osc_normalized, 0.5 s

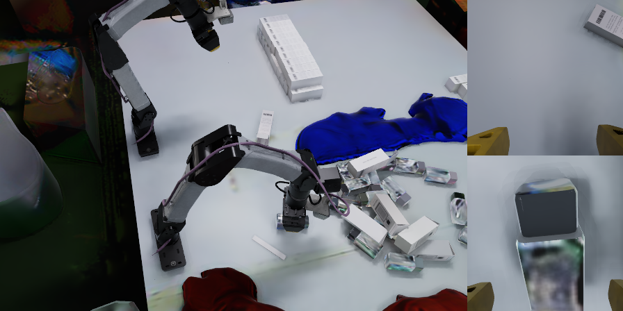R 364 -266 53, -2 1 -100, -38 -93 0, 68. L 276 258 313, 44 0 -90, 1 -100 0, 50. Camera 38 -748 1086, 18 58 -80, 96 -29 0

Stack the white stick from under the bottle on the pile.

[-0.226, -0.182, 0.036, -0.012, 0.001, -0.381, -0.08, 0.000, 0.000, 0.000, 0.000, 0.000, 0.000, -0.07]
